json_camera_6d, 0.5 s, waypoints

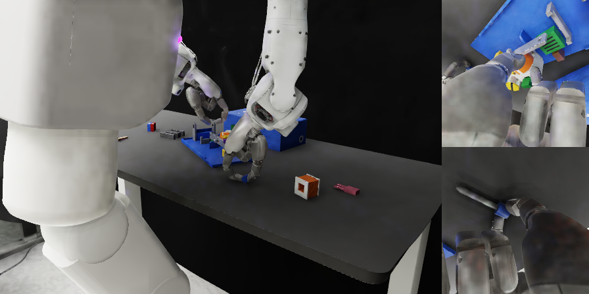R 59 77 888, 18 94 30, 75 6 -66, 14, tips -38 -88 192, -36 -108 192, -19 -80 97, 0 -82 92, 20 -87 81. L -23 -73 1107, 7 99 13, 91 -12 41, 15, tips -40 88 193, -38 109 193, -17 78 100, 1 80 93, 21 82 84. Camera 347, 0 -95 -30
{"right": {"position": [0.059, 0.077, 0.888], "rotation": [0.633, -0.347, 0.692, 0.752, 0.062, -0.656], "gripper": 0.014, "thumb": [-0.038, -0.088, 0.192], "index": [-0.036, -0.108, 0.192], "middle": [-0.019, -0.080, 0.097], "ring": [0.000, -0.082, 0.092], "little": [0.020, -0.087, 0.081]}, "left": {"position": [-0.023, -0.073, 1.107], "rotation": [-0.416, -0.085, 0.906, 0.907, -0.117, 0.405], "gripper": 0.015, "thumb": [-0.040, 0.088, 0.193], "index": [-0.038, 0.109, 0.193], "middle": [-0.017, 0.078, 0.100], "ring": [0.001, 0.080, 0.093], "little": [0.021, 0.082, 0.084]}}

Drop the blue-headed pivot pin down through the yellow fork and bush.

{"right": {"position": [0.060, 0.036, 0.877], "rotation": [0.632, -0.348, 0.692, 0.752, 0.062, -0.656], "gripper": 0.000, "thumb": [-0.038, -0.088, 0.192], "index": [-0.036, -0.108, 0.192], "middle": [-0.019, -0.080, 0.096], "ring": [0.000, -0.082, 0.092], "little": [0.020, -0.088, 0.081]}, "left": {"position": [-0.023, -0.073, 1.107], "rotation": [-0.417, -0.084, 0.905, 0.906, -0.117, 0.406], "gripper": 0.016, "thumb": [-0.040, 0.089, 0.192], "index": [-0.038, 0.108, 0.192], "middle": [-0.017, 0.078, 0.100], "ring": [0.001, 0.080, 0.093], "little": [0.021, 0.082, 0.084]}}
